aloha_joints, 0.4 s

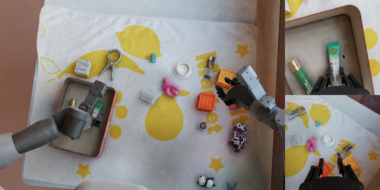R joints 2 57 -7 -104 32 36 42, 453 -237 203, 50 59 -64, 75 -66 -2, 31. L joints -27 50 62 -112 -111 45 65, 316 170 23, 20 -6 -98, -27 -96 0, 19. Camera 146 -32 1366, 20 3 -98, 14 -99 0
[-0.474, 0.868, 1.089, -1.961, -1.931, 0.778, 1.135, 0.27, 0.032, 0.999, -0.129, -1.811, 0.564, 0.629, 0.733, 0.43]

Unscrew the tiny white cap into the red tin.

[-0.481, 0.968, 1.030, -2.122, -2.064, 0.556, 1.147, 0.00, -0.116, 0.828, -0.036, -1.867, 0.708, 0.679, 0.624, 0.43]
